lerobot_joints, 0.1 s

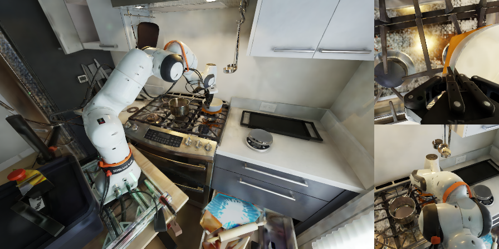R joints -8 46 13 -80 -8 133 84, 758 41 105, 11 4 -99, 97 19 11, 5. Camera -74 -518 648, 58 57 -59, 69 -73 -2
{"j1.pos": -7.8, "j2.pos": 45.7, "j3.pos": 13.4, "j4.pos": -80.5, "j5.pos": -7.6, "j6.pos": 132.5, "j7.pos": 84.1, "grip.pos": 5}

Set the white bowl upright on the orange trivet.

{"j1.pos": -7.0, "j2.pos": 46.2, "j3.pos": 12.7, "j4.pos": -79.8, "j5.pos": -8.3, "j6.pos": 133.1, "j7.pos": 85.2, "grip.pos": 43}
